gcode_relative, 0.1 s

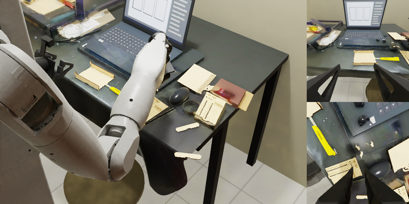R 619 -45 76, 14 20 -97, 90 -43 4, 27. L 437 262 130, 92 3 -40, 3 -100 -1, 89. Camera -237 -768 1025, 55 48 -68, 65 -76 -1

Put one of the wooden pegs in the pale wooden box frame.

T1 G91 G1 X1.3 Y0.2 Z-7.0 A-0.3 B0.1 C0.3 S26.7
